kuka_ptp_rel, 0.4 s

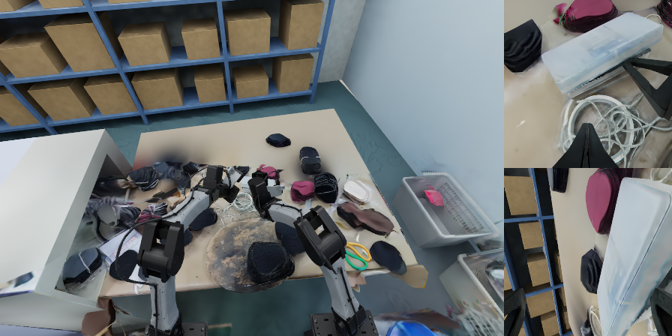R joints 31 128 85 15 28 104, 552 -42 99, 91 -1 -42, -42 0 -91, 98. L joints -17 120 90 -18 19 20, 509 65 108, 51 -49 -70, -70 -72 0, 0. Camera -42 3 895, 65 -1 -76, -5 -100 -3

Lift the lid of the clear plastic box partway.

R: PTP_REL {A1 0.02, A2 0.14, A3 0.15, A4 -0.18, A5 0.01, A6 0.02}
